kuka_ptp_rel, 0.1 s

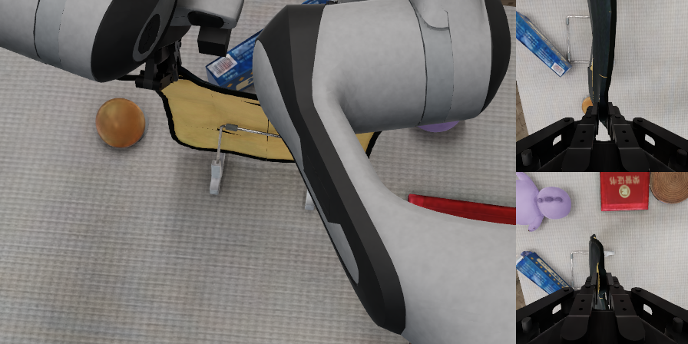R joints 6 0 10 -113 1 112 63, 527 -88 324, -2 1 -100, -100 3 2, 9. L joints -4 -1 -9 -114 -1 112 33, 530 124 325, -2 0 -100, -100 3 2, 9. Camera 183 -29 1103, 29 4 -96, 15 -99 0

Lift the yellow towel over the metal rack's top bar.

R: PTP_REL {A1 0.23, A2 -0.76, A3 -0.04, A4 -1.19, A5 0.09, A6 0.50, A7 0.15}
R: GRIP(0.2)
L: PTP_REL {A1 0.01, A2 -0.78, A3 -0.12, A4 -1.19, A5 -0.11, A6 0.49, A7 -0.02}
L: GRIP(0.2)
